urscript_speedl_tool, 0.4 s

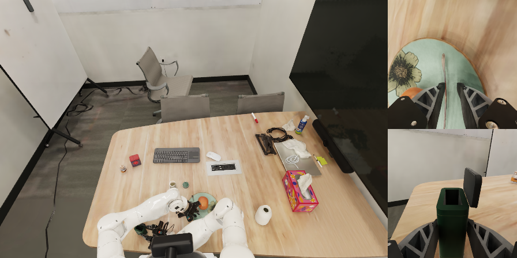R -315 1207 387, -93 21 31, 32 0 95, 32. L -15 1219 486, 43 90 3, -84 41 -36, 18. Camera 1248, -2 71 70, 100 3 0

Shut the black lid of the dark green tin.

speedl(in_tool([0.000, 0.000, 0.000, 0.00, 0.00, 0.00]), a=5) # right
rq_move(190) # right
speedl(in_tool([0.000, 0.000, -0.015, 0.00, 0.00, 0.00]), a=5) # left
rq_move(199) # left
